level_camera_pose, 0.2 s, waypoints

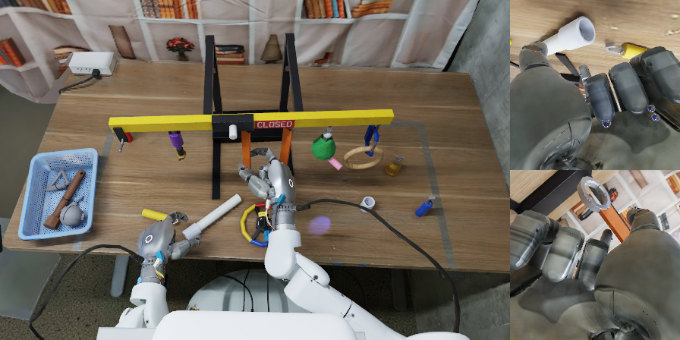R -19 819 494, -70 38 60, -65 0 -76, 30, tips -55 -141 236, -54 -179 235, -27 -142 137, -6 -144 132, 16 -145 128. L -172 958 360, 44 81 39, -62 -4 78, 53, tips -54 138 229, -53 202 229, -21 153 128, -1 156 123, 20 157 118. Camera 1015, 0 87 50, 100 0 0
R495705374430538560435500424030t500500500i500500500m500500500r500500500l500500500 L457740340544581539438496578053t500500500i500500500m500500500r500500500l500500500

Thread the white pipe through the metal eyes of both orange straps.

R495706374430538560435500424032 L454740340545581538437498578056i500499500
